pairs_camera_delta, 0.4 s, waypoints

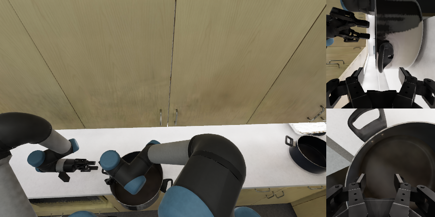R -227 367 861, -7 58 81, 76 -50 42, 50. L -401 335 941, 99 4 9, -10 67 74, 63. Camera 1074, 2 -67 -75

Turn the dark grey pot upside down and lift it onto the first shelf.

R: position x=+109 y=-78 z=+86 rotation rx=-3.3 ry=-6.5 rz=-12.4 grip=-1 | L: position x=+0 y=+0 z=+0 grip=+1
